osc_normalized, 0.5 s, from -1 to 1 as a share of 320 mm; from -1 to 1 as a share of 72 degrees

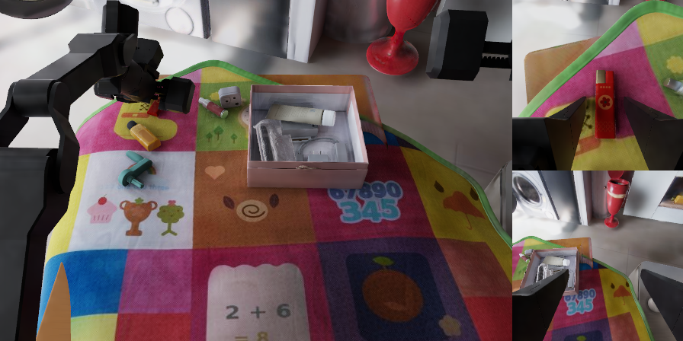R 351 -290 303, 78 -12 -61, -15 -99 0, 86. L 629 161 17, 53 -18 -83, -31 -95 0, 45. Camera -18 -5 572, 63 -3 -78, -5 -100 0

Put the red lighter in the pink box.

[0.000, 0.000, 0.000, 0.000, 0.000, 0.000, -0.99, 0.000, 0.001, -0.001, 0.000, -0.003, 0.000, 1.00]
